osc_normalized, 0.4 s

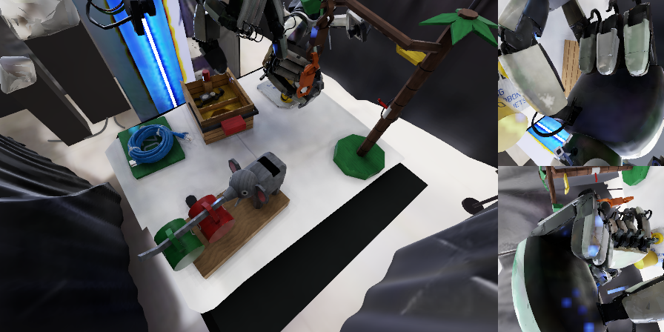R 400 20 186, 39 17 -91, -71 -57 -41, 87, tips 9 127 79, 13 13 84, 15 73 13, 34 72 4, 50 73 -9. L 446 144 79, 45 -11 -89, 5 -99 15, 19, tips 36 -97 66, 34 -50 68, 19 -73 9, 32 -72 -5, 47 -70 -19. Camera 668 -182 402, -41 33 -85, 60 80 2

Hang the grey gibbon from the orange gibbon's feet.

[0.035, 0.001, -0.028, 0.295, 0.328, -0.119, -0.87, 0.000, 0.000, 0.000, 0.000, 0.000, 0.000, 0.000, 0.000, 0.000, 0.000, 0.000, 0.000, 0.000, 0.000, 0.000, -0.008, -0.142, 0.068, 0.141, -0.397, -0.173, 1.00, 0.000, 0.000, 0.000, 0.000, 0.000, 0.000, 0.000, 0.000, 0.000, 0.000, 0.000, 0.000, 0.000, 0.000, 0.000]
